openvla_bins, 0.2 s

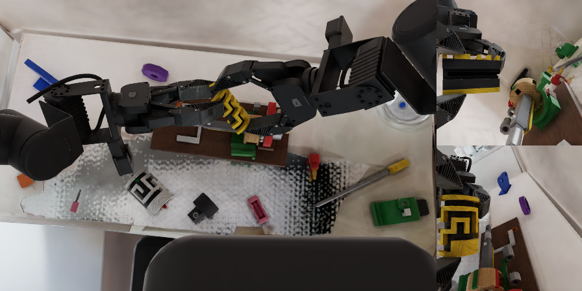R 20 -61 733, -77 13 63, 55 63 54, 92. L -1 -77 725, 99 -12 6, -12 -60 79, 55. Camera 855, 0 -21 -98

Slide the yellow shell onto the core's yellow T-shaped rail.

143 126 114 128 128 128 215 128 128 128 128 128 128 33
